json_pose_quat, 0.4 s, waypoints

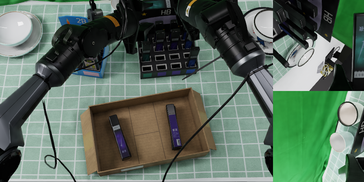R 480 -92 272, 72 21 -66, -63 -21 -75, 22. L 459 -14 253, 64 -59 -49, 65 8 76, 41. Camera 4 -2 851, 39 2 -92, 1 -100 -1
{"right": {"position": [0.480, -0.092, 0.272], "rotation": [0.326, -0.734, 0.539, -0.251], "gripper": 0.022}, "left": {"position": [0.459, -0.014, 0.253], "rotation": [0.499, 0.673, 0.540, 0.078], "gripper": 0.041}}

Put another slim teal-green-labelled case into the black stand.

{"right": {"position": [0.481, -0.080, 0.276], "rotation": [0.283, -0.793, 0.455, -0.288], "gripper": 0.000}, "left": {"position": [0.405, -0.020, 0.229], "rotation": [0.428, 0.770, 0.463, 0.097], "gripper": 0.049}}
